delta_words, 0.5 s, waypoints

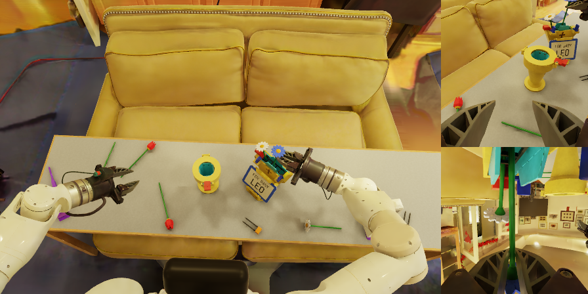R 195 1005 495, -86 5 50, -50 1 -87, 5. L -298 983 397, 65 58 49, 60 0 -80, 43. Camera 1450, -1 89 46, 100 1 0

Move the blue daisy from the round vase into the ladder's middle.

R down 45 tipaway 0 close 5 L right 0 open 1
